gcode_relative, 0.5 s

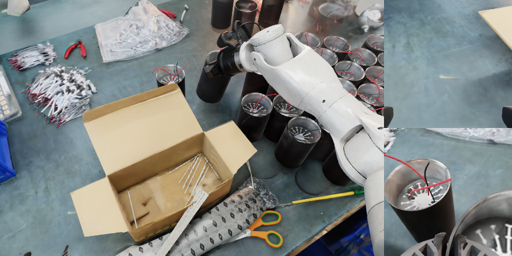R 679 -242 220, 65 37 -67, 41 -90 -11, 7. L 349 311 135, 77 -19 -61, -24 -97 0, 82. Camera 113 46 828, 52 -22 -83, -38 -92 0

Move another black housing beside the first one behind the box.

T1 G91 G1 X39.2 Y24.6 Z-54.7 A-8.3 B2.8 C-10.8 S0.0
